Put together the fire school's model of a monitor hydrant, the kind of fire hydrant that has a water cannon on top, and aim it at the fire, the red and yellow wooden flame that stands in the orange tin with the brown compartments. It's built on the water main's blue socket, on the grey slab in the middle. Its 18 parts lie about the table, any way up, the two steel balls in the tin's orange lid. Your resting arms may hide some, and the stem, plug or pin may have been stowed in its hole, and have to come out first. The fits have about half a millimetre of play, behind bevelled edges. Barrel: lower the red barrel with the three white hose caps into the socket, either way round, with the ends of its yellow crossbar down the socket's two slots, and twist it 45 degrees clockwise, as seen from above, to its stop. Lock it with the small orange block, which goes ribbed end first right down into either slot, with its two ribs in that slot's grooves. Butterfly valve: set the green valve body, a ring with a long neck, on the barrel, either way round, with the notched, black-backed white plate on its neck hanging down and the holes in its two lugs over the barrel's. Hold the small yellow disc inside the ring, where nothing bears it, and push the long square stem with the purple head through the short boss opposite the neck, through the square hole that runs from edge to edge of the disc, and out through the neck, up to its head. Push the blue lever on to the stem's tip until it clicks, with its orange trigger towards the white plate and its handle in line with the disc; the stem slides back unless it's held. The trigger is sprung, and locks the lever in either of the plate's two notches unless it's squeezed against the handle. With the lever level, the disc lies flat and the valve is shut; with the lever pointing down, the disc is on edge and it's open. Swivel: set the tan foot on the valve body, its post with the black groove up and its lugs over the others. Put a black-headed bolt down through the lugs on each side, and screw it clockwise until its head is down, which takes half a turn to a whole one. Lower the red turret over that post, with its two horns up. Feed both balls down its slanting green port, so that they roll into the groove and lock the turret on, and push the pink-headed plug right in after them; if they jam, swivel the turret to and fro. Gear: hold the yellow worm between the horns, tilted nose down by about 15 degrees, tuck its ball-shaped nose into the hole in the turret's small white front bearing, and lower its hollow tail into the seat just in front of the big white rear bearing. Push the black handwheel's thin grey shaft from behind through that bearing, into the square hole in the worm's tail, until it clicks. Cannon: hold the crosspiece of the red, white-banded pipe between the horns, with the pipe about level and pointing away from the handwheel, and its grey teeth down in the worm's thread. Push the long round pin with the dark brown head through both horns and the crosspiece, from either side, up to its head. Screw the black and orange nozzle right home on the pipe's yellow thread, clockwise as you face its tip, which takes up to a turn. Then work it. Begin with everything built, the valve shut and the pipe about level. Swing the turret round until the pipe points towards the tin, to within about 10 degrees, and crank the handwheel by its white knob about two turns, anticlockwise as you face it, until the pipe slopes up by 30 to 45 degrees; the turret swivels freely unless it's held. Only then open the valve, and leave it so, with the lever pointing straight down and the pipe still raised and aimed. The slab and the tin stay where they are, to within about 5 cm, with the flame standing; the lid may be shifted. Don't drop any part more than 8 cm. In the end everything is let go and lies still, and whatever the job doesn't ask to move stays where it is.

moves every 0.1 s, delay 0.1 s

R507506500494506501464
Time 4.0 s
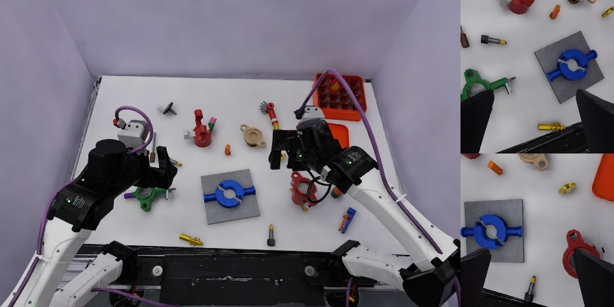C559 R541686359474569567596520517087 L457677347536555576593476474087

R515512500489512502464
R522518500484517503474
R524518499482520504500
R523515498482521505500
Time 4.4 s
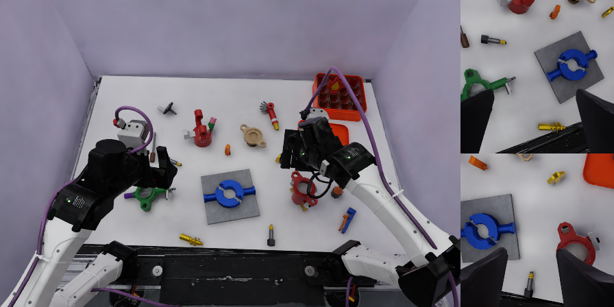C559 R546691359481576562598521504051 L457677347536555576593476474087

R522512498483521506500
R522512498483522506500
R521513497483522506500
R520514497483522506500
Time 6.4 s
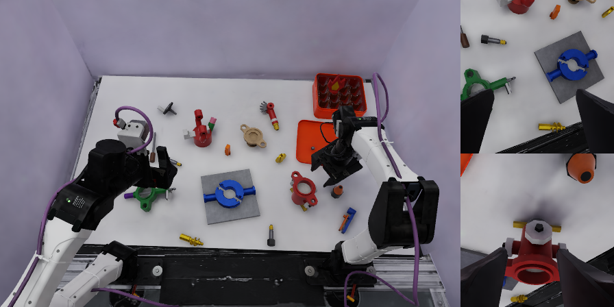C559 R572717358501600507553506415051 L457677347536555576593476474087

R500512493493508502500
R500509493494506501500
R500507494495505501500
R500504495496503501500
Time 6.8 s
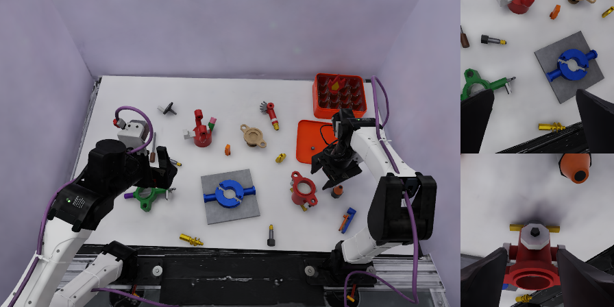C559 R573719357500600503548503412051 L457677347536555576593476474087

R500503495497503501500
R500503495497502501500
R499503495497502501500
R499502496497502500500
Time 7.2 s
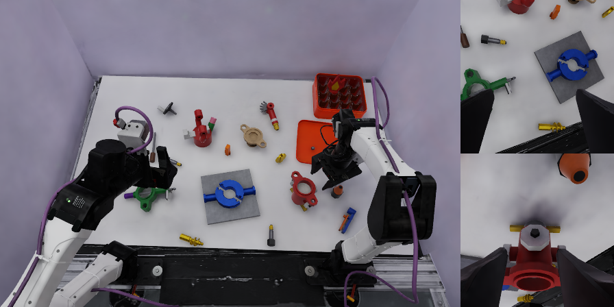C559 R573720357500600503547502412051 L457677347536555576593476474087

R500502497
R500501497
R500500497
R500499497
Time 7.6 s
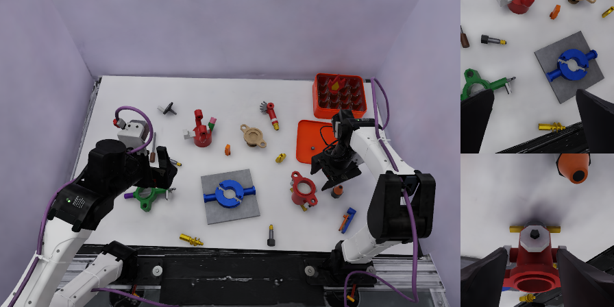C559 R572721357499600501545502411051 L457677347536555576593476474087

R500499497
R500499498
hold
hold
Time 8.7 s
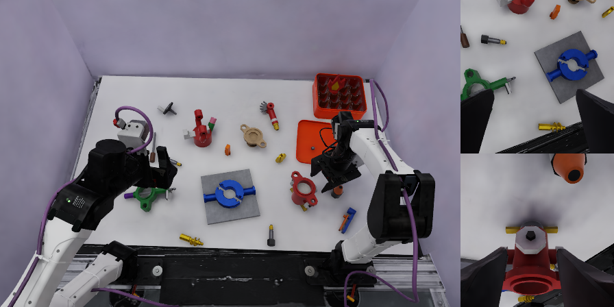C559 R572722356499600500545500411051 L457677347536555576593476474087

R491520503503499500500
R491518502
R493512504
R495508504
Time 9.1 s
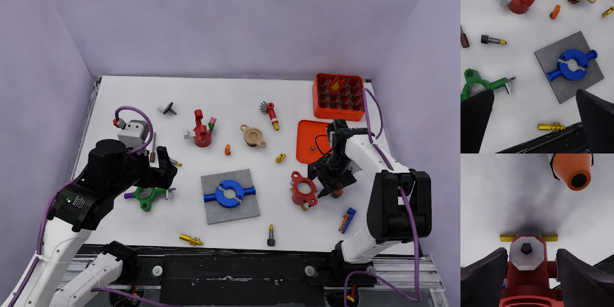C559 R571728354499600500545500411051 L457677347536555576593476474087

R497504506502500501460
R497503506502499501460
R497502504501499500460
R498502503501499500465
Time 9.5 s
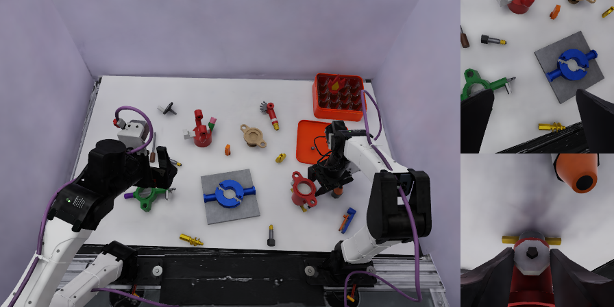C559 R570729354499600501545501411036 L457677347536555576593476474087

R498502503501499500464
R498502503500499500464
R498493501
R498485501
R499471501
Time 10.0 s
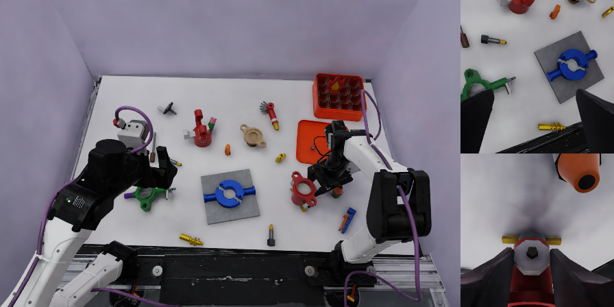C559 R570729354499600500546501411036 L457677347536555576593476474087

R500458501
R501461501
R501472497
R502482493
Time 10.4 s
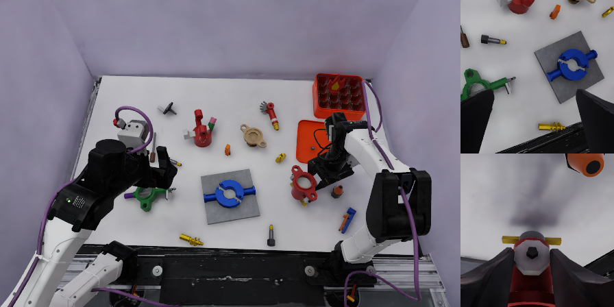C559 R569723357499600501546501411036 L457677347535555576593476474087

R502484494
R502484497
R501485499503501500490
R501486500503501500490
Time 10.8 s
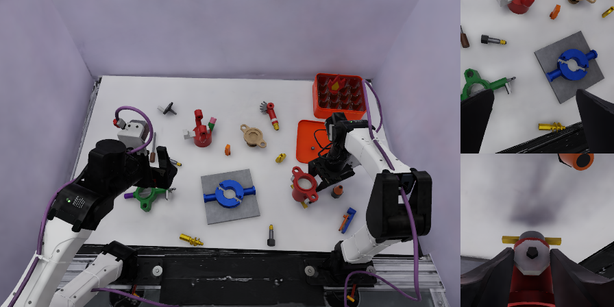C559 R569722355499600498546499411036 L457677347535555576593476474087

R501489501503501500490
R501495501
hold
hold
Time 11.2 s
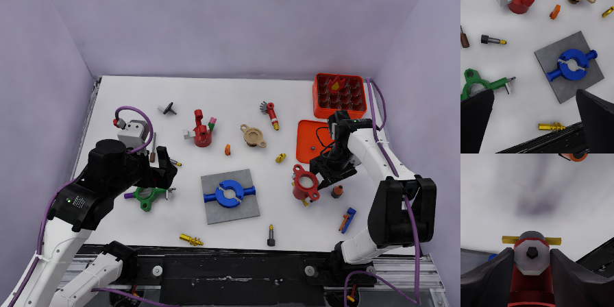C559 R569718355499600501546502411036 L457677347535555576593476474087

R501502501
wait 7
R499499499500495500490 L494490504503499498500
R498496498499490500490 L487480507507498497500
R497494497499486500490 L480468511511498496500
R497492496499483500490 L480457512515500495500
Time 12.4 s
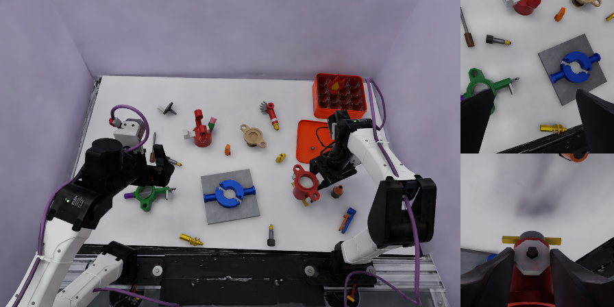C559 R569718355499600501547502412036 L455677348533555577594475477087

R497493495498484500490 L487456510516503496500
R494493494498482500490 L489452510518505497500
R491492494498479499490 L490451510520506499500
R490493495498479499490 L490451510520506500500
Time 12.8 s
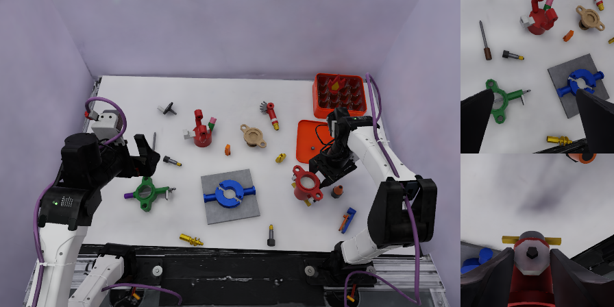C559 R569716355498600502558503419036 L446668352529546584595474481087

R489493495498477499490 L487447511522505502500
R489494495497477499490 L487447511522506504500
R490495494497478499490 L488450511521505504500
R488495494498477499490 L487449513521504507500
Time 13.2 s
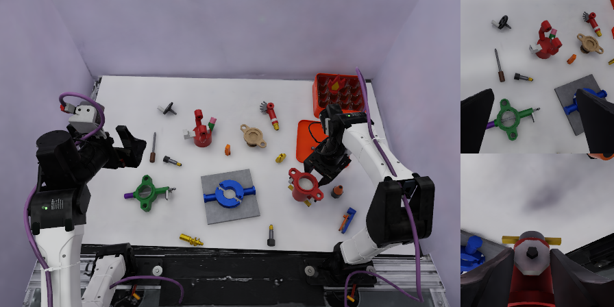C559 R565714355498600502573503431036 L439657355526532591595478480087

R487495493498475499490 L487450513521505509500
R489495494498478499490 L490455511519504509500
R487495495498476499490 L495465507515504507500
R486496494498474499490 L503476502511505505500
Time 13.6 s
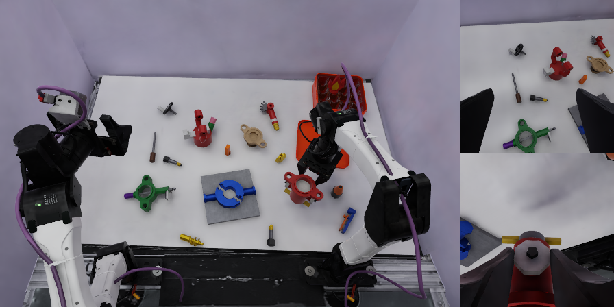C559 R561712354498600502585503447036 L432647359523520595597486479087

R483496493498471499490 L506482500508505503500
R482496493498469499490 L505484499507504503500
R482495493498469499490 L505486499506504502500
R482496493498468498490 L505487499505504502500
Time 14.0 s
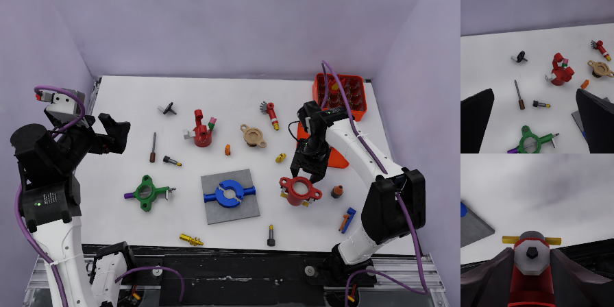C559 R556711354498600502595503469036 L433645359525517595597489477087

R482496493498468498490 L504488499504503502500
R482497493498468498490 L503491499503502502500
R483497494498468498490 L501495499
R483497494498468498490
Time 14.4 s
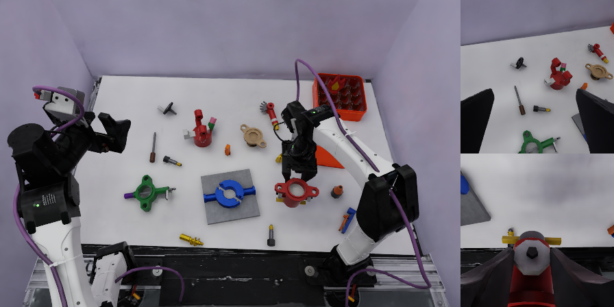C559 R549710353497600502600503498036 L434642359527513595596492474087

R482498493498468498490 L499502500
R482498493498468498490 L499502500
R482498493498468498490 L499502500
R483498494498468498490
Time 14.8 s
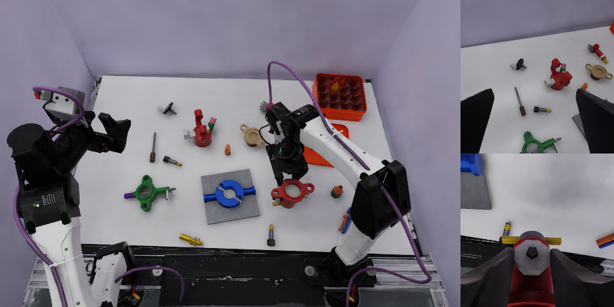C559 R543710352497600501597502526036 L434641359528513595596492473087

R483498494498468498490 L499502500
R483499494499468497490
R482499494499468497490
R482499494499468497490
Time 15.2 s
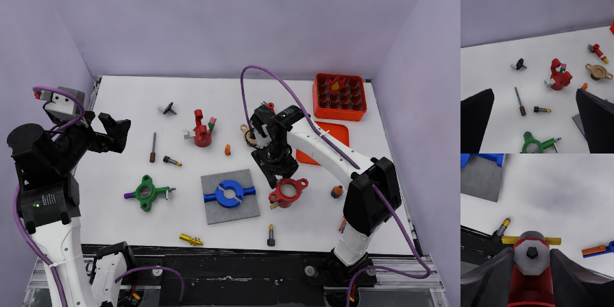C559 R537709351497600501585502552036 L434641359528513595596492473087

R482499495499468497490
R483500495499468497490
R483500495499468497490
R483500495499467497490
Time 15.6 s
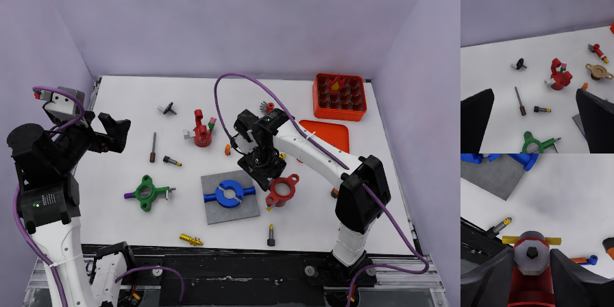C559 R529709350497600500567502574036 L434641359528513595596492473087

R483500495499467497490
R483500495499467497490
R483501495499467497490
R483501495499467497490
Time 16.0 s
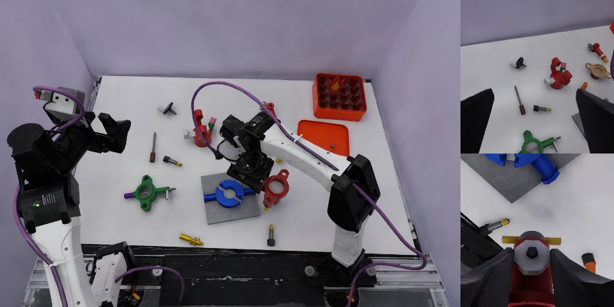C559 R523709349498600500543501590036 L434642359528514595596492473087

R482501496499467497490
R482501496500468497490
R482502496500467497490
R483502496500467497490
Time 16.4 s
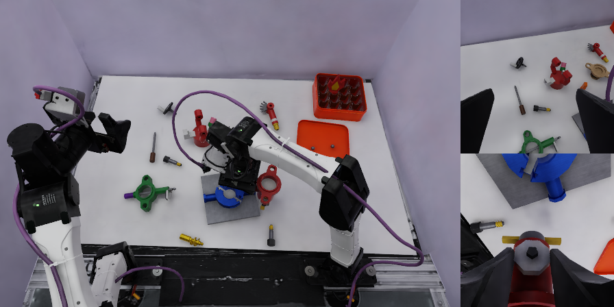C559 R516710348498600500516501599036 L434642359528514595596492473087

R482502496500467497490
R482503497500467497490
R482503496500467497490
R482504496500467497490
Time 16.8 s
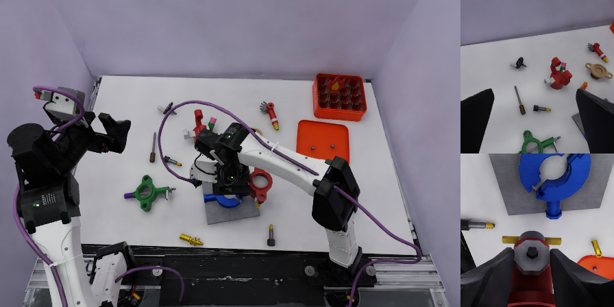C559 R511710347498600499491500600036 L434642359528514595596492473087

R482504496500467498490
R481504497500467498490
R481504497501467498490
R480505498501466498490
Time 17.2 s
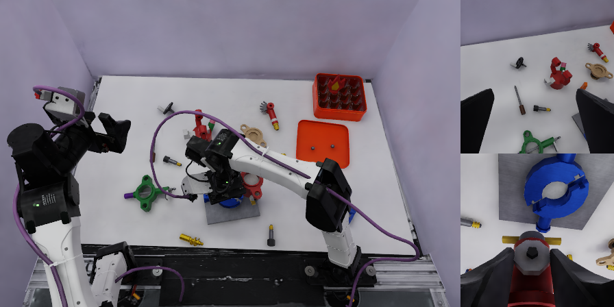C559 R505712345499600499464500593036 L434642359528514595596492473087

R481506497501466498490
R481507498502467499490
R485505500502475499490
R486505501502477500490
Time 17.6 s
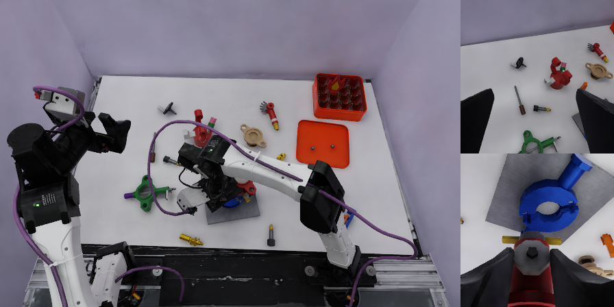C559 R499714344500600499436501577036 L434642359528514595596492473087

R487506501502480500490
R486507501502480500490
R488507500502483500490
R491509498501485499490
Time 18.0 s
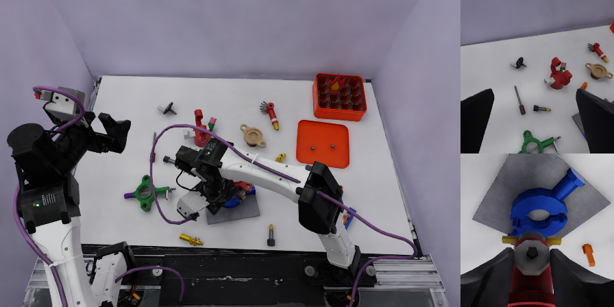C559 R496714344499600500425500566036 L434642359528514595596492473087

R495511497500486498490
R498513496500487497490
R500514496500489496490
R500512496500491496490
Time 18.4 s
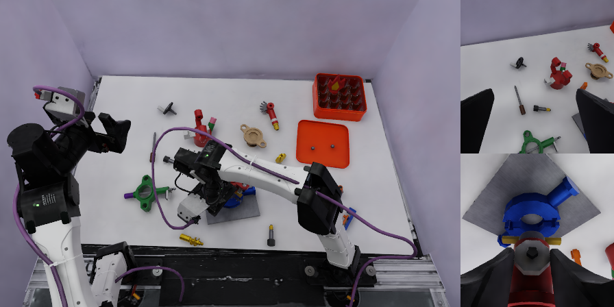C559 R495715344499600500419499558036 L434642359528514595596492473087

R499509497500493497490
R500508498500495497490
R501507498500496498490
R501507498500496498490
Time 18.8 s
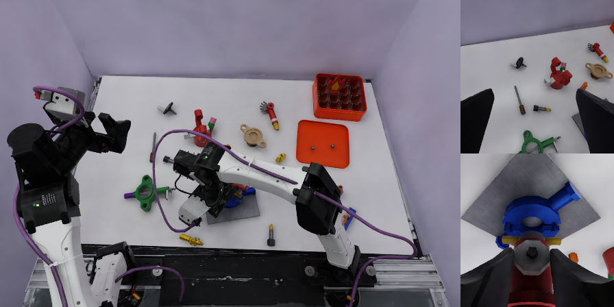C559 R494716343500600500417500555036 L434642359528514595596492473087

R501506498500497498490
R500504498
R500502499
hold
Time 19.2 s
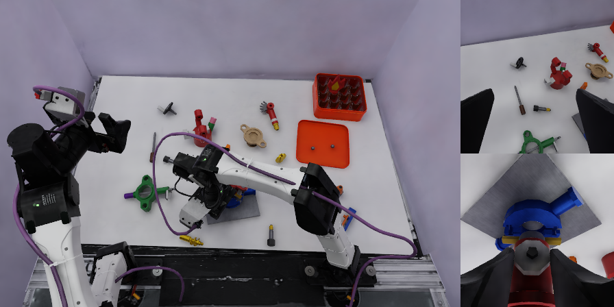C559 R494718343501600499415501553036 L434642359528514595596492473087

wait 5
R499500501501500500490
R497502501502500500490
R497505501
R498508500
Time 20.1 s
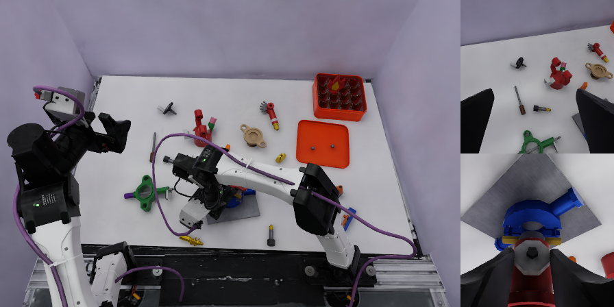C559 R494718343501600500415501552036 L434642359528514595596492473087

R499509499
R499509499
R497507500
R496506500
